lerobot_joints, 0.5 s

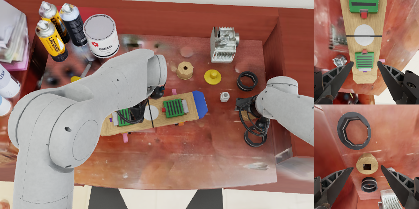R joints -140 47 109 -96 -28 -29 26, 473 -315 53, 26 -3 -97, 11 99 0, 81. L joints 141 97 -111 -83 -97 40 -46, 431 92 94, -6 21 -98, -97 -25 1, 70. Camera 103 -12 972, 38 2 -93, 6 -100 0
{"right_j1.pos": -139.8, "right_j2.pos": 46.5, "right_j3.pos": 108.6, "right_j4.pos": -96.5, "right_j5.pos": -27.6, "right_j6.pos": -29.3, "right_j7.pos": 25.5, "right_grip.pos": 98, "left_j1.pos": 140.6, "left_j2.pos": 97.4, "left_j3.pos": -110.7, "left_j4.pos": -82.8, "left_j5.pos": -96.5, "left_j6.pos": 40.1, "left_j7.pos": -45.8, "left_grip.pos": 85}

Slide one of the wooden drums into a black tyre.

{"right_j1.pos": -142.8, "right_j2.pos": 47.4, "right_j3.pos": 109.3, "right_j4.pos": -94.7, "right_j5.pos": -27.6, "right_j6.pos": -28.1, "right_j7.pos": 24.8, "right_grip.pos": 92, "left_j1.pos": 140.6, "left_j2.pos": 97.4, "left_j3.pos": -110.7, "left_j4.pos": -82.8, "left_j5.pos": -96.5, "left_j6.pos": 40.1, "left_j7.pos": -45.8, "left_grip.pos": 86}
